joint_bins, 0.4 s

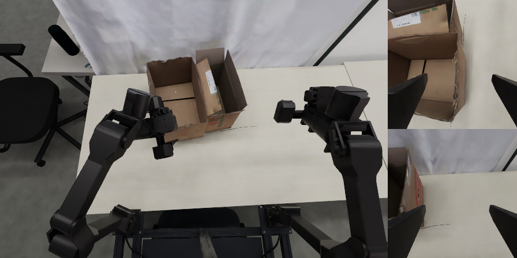R joints -1 72 82 -49 0 1, 354 -302 327, 78 -1 -62, -3 -100 -2, 86. L joints -23 83 88 -60 21 54, 304 100 267, 34 -53 -78, -94 -20 -27, 86. Camera 78 31 848, 35 -1 -94, -2 -100 0

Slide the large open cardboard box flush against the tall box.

done
